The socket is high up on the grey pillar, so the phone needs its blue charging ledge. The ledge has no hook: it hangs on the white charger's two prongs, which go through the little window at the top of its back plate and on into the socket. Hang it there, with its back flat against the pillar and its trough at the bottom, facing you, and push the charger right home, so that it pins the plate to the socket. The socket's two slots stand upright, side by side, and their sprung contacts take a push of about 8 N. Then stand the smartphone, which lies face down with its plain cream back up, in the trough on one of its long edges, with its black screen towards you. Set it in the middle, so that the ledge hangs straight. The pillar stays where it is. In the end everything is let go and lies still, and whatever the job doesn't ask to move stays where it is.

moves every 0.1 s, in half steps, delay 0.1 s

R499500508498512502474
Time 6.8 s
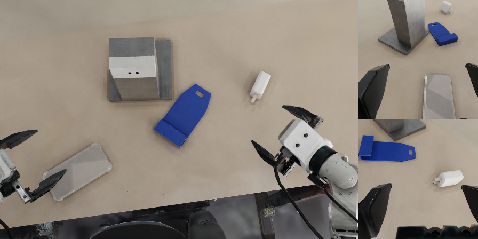C576 R538709296442553562563480575075e566693223 L447700281573534559562503421081e421694214

R501502516494526503473
R498502524492538505484
R496504526489542507500
R496508526489544507500
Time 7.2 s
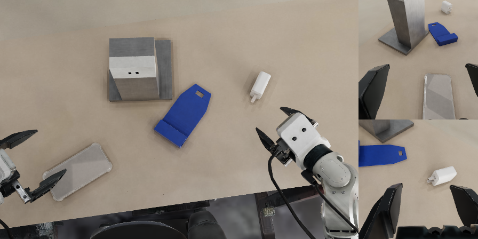C576 R538709301453553571576484562054e565695225 L447700281573534559562503421081e421694214

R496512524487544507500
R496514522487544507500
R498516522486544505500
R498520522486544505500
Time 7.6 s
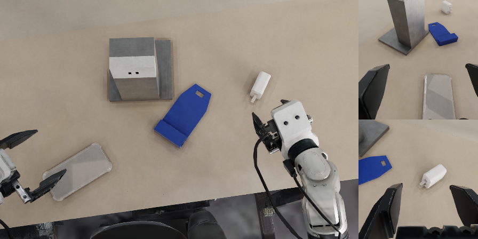C576 R538710308474556579593492536054e558701234 L447700281573534559561503421081e421694214

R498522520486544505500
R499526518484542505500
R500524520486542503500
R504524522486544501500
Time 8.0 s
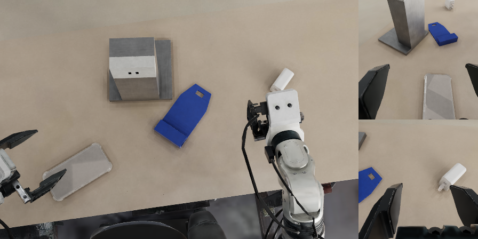C576 R538712313490559580599498514054e549706242 L447700281573534559561503421081e421694214

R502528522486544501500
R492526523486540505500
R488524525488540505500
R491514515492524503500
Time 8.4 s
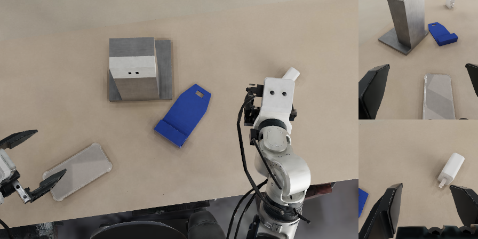C576 R539718318511567574599501484054e538708249 L447700281573534559561503421081e421694214

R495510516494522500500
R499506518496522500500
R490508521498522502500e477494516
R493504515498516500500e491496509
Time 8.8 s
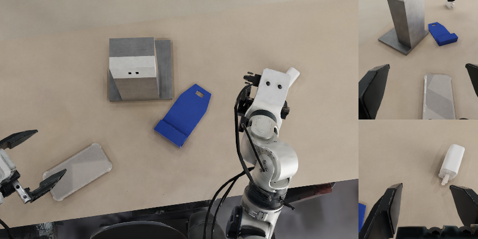C576 R541720320522570568595501469054e532707252 L447700281573534559561503421081e421694214

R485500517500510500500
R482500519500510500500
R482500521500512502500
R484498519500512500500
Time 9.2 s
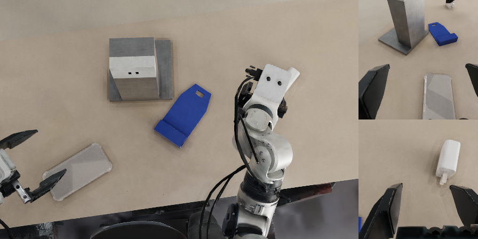C576 R541723322527572564591501460054e531707253 L447700281573534559561503421081e421694214

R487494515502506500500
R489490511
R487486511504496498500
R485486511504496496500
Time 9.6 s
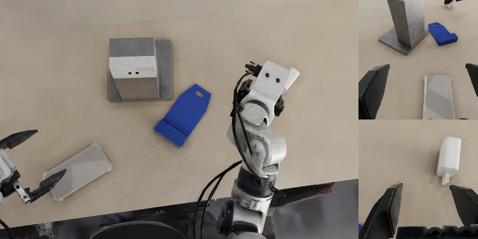C576 R542723322530572562589502455054e529706254 L447700281573534559561503421081e421694214

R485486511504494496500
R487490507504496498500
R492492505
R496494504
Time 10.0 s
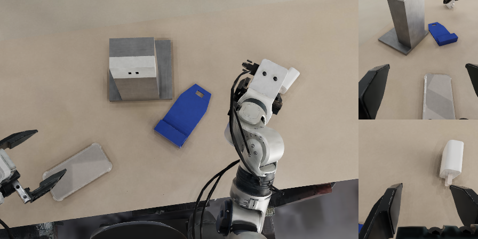C576 R540722323530571564590501456054e528706255 L447700281573534559561503421081e421694214

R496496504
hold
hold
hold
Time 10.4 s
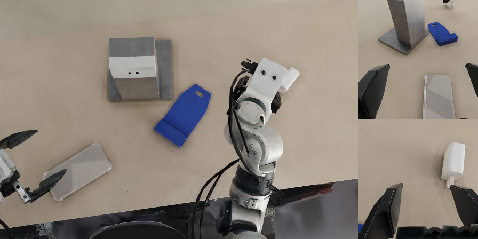C576 R541722323530571564589502455054e529706255 L447700281573534559561503421081e421694214

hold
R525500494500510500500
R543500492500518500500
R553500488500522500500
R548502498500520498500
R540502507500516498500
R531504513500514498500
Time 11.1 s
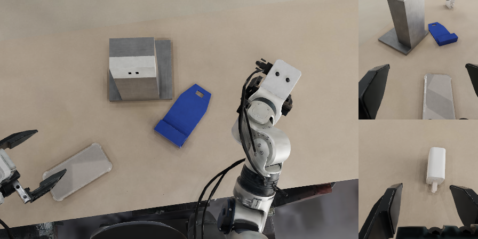C576 R548721323537570561584502446054e529706255 L447700281573534559561503421081e421694214

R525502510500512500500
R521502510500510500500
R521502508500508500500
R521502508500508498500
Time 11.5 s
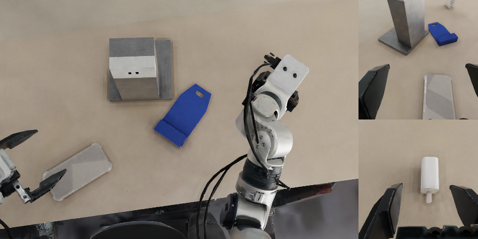C576 R552722326541570559581502441054e531705257 L447700281573534559561503421081e421694214

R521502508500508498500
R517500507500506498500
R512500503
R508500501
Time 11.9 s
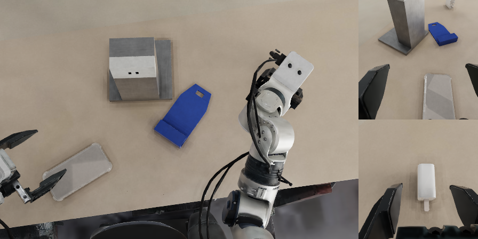C576 R553722327542570558579502439054e531704258 L447700281573534559561503421081e421694214

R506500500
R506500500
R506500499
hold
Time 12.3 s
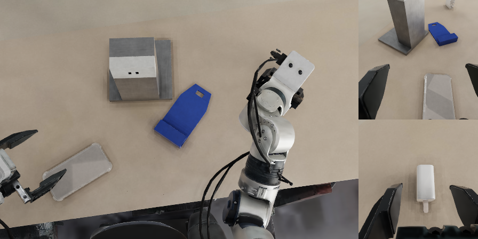C576 R554722327543570557579502439054e532704258 L447700281573534559561503421081e421694214

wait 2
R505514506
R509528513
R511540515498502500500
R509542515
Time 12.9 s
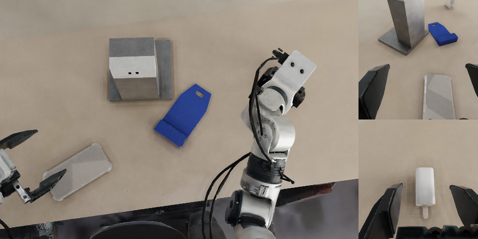C576 R555726329543570557579502439054e533704258 L447700281573534559561503421081e421694214

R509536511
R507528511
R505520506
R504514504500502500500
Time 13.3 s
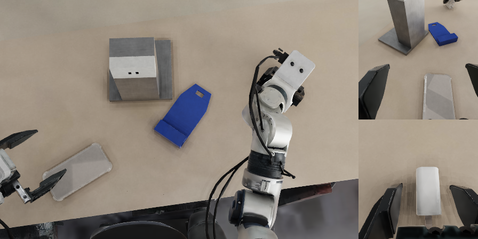C576 R557731330543570557579501438054e534703258 L447700281573534559561503421081e421694214

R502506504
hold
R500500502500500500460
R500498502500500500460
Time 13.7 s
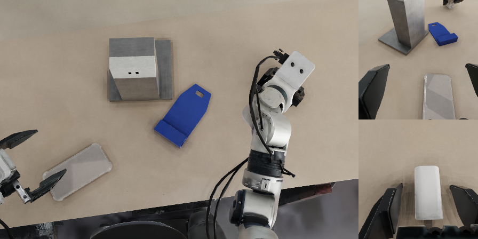C576 R557732330544570556578501438041e534703258 L447700281573534559561503421081e421694214

R500498502500500500460
R500498500500500500478
R500498500500500500478
R500498500500500500478
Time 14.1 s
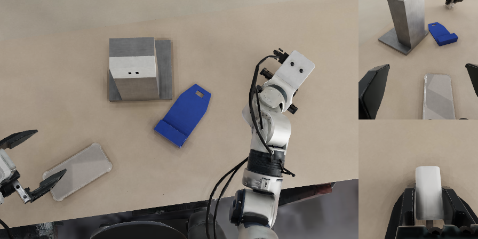C576 R557732330543570556578501438023e534703258 L447700281573534559561503421081e421694214

hold
hold
R490476495502492500490
R481452490502486500490
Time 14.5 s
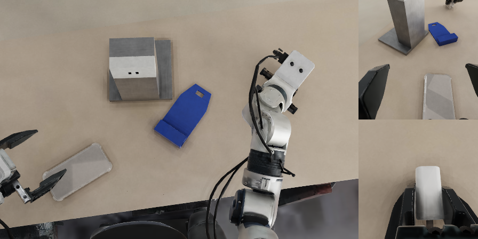C576 R556731330543570557579501439023e534704258 L447700281573534559561503421081e421694214

R462454479502472500490
R449472468498462500490
R437488463498454500490
R429492466500450502490
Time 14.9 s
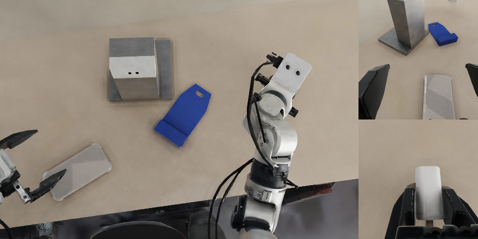C576 R548724325530570565591501458023e535706254 L447700281573534559561503421081e421694214

R429494466500450502490
R431492466500452502490
R433494464500452500490
R433498462500452502490
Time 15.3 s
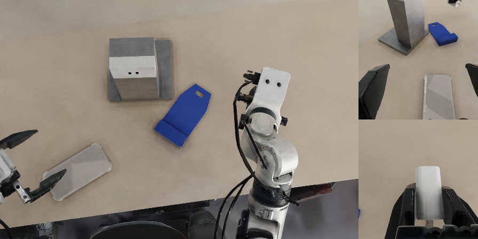C576 R536722319510569571599500485023e538708249 L447700281573534559561503421081e421694214

R433500460500452502490
R431500460498452502490e542496473
R433502460498452502490e550492476
R431502460498452504490
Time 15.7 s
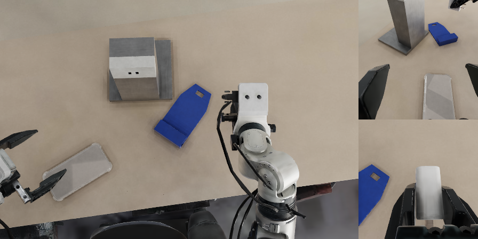C576 R527722312494569572599498511023e543708246 L447700281573534559561503421081e421694214

R427504458498454506490
R431502458500454504490
R435504458498456504490e543478490
R437504461498456504490e545474496
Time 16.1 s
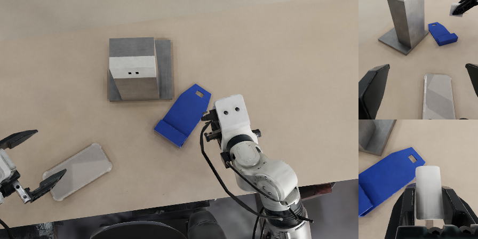C576 R515722305474569567592498538023e550705244 L447700281573534559561503421081e421694214

R435506458496456506490
R433504458498456506490
R439504461500456504490
R443504465500458502490
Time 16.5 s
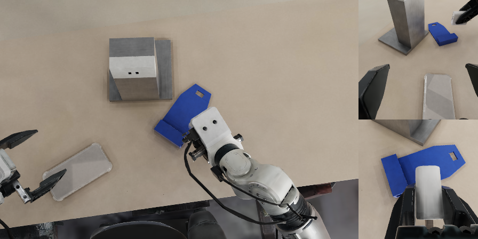C576 R502722296453570554575500566023e556701245 L447700281573534559561503421081e421694214

R443504465500458502490
R443504465500458502490
R445506463500458500490
R445508463500458500490
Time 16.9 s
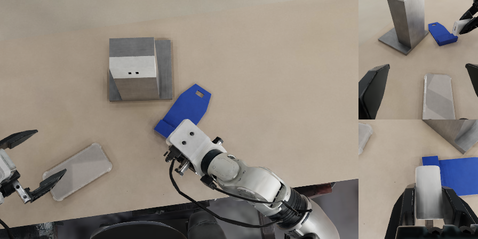C576 R493723289442570541557500582023e556698248 L447700281573534559561503421081e421694214

R445508463498458502490
R445510465498458502490
R448512470498462500490
R456514474498468500490
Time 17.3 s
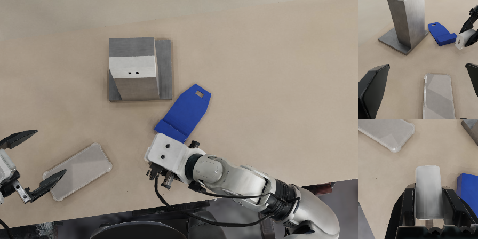C576 R482724281432571521529499596023e555696254 L447700281573534559561503421081e421694214

R464512479498474502490
R475516488498484502490
R482518497500490502490
R488518501500494504490
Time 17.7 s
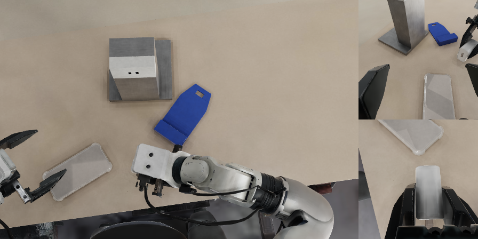C576 R479728277431571512517500599023e553695257 L447700281573534559561503421081e421694214

R490514503
R490508505500498504490
R494510505
R497512508
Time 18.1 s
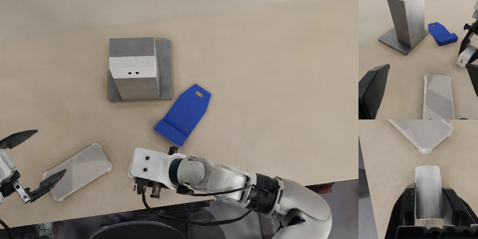C576 R478730276431571510514500599023e552696257 L447700281573534559561503421081e421694214

R497512510
R497506508
R497502508
R499498508
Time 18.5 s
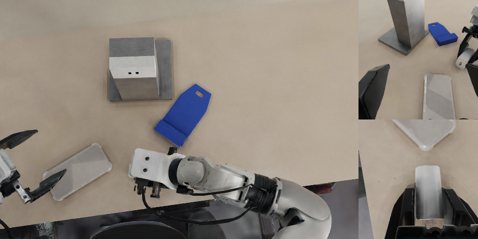C576 R478732276430571510514500599023e552696257 L447700281573534559561503421081e421694214

R499498508
R500498506
R500498506
R499498508
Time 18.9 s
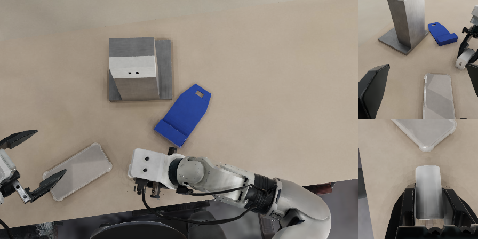C576 R477731276430570510515501599023e552696256 L447700281573534559561503421081e421694214

R500498506
hold
hold
hold
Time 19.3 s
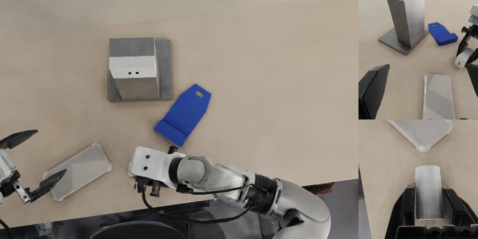C576 R477731277430570511516501599023e552696256 L447700281573534559561503421081e421694214

R500500500502500500532
R500500500500500500532
R500500500500500500526
R498500500500500500507
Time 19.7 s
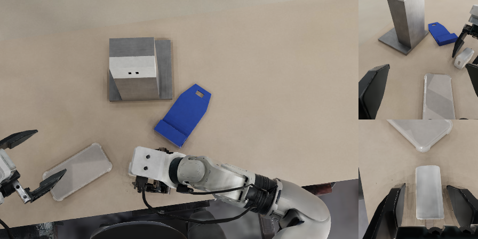C576 R477731277430570511516500599053e552697256 L447700281573534559561503421081e421694214

R500500500
hold
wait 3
R514474497
R528448496
